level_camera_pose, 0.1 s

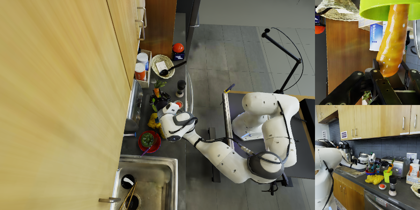R -11 916 559, -27 22 94, -96 0 -27, 33. Camera 1226, 0 89 45, 100 1 0
R497729390473522594404500473033

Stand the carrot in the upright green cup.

R497734390474521594404500473000
